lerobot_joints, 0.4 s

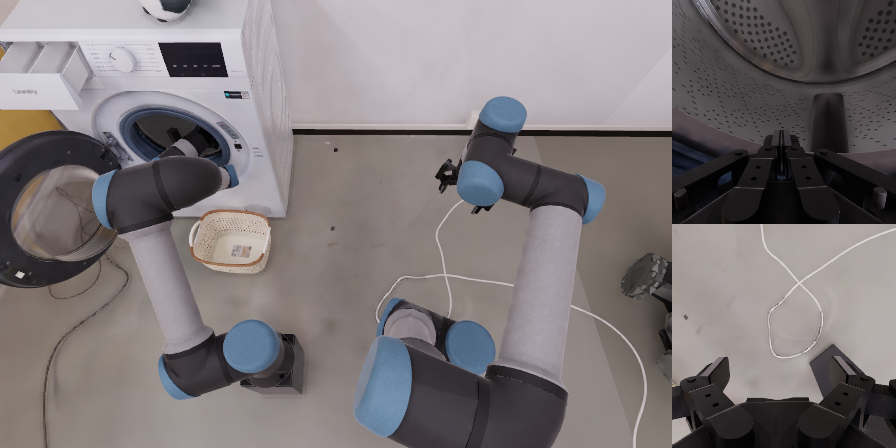R joints -203 -117 115 -90 -90 18, 334 -246 620, 2 -1 -100, -66 -75 0, 85. L joints -161 -37 90 -222 -139 -93, 729 451 488, 86 -50 -12, 20 11 97, 1. Camera -153 42 1373, 48 2 -87, 1 -100 -1
{"right_j1.pos": -203.0, "right_j2.pos": -116.8, "right_j3.pos": 115.1, "right_j4.pos": -89.5, "right_j5.pos": -90.1, "right_j6.pos": 18.3, "right_grip.pos": 100, "left_j1.pos": -160.5, "left_j2.pos": -37.3, "left_j3.pos": 90.1, "left_j4.pos": -221.8, "left_j5.pos": -138.8, "left_j6.pos": -93.0, "left_grip.pos": 2}

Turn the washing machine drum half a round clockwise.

{"right_j1.pos": -203.0, "right_j2.pos": -116.8, "right_j3.pos": 115.1, "right_j4.pos": -89.5, "right_j5.pos": -90.1, "right_j6.pos": 18.3, "right_grip.pos": 100, "left_j1.pos": -161.1, "left_j2.pos": -37.6, "left_j3.pos": 90.5, "left_j4.pos": -222.0, "left_j5.pos": -138.0, "left_j6.pos": -93.2, "left_grip.pos": 0}
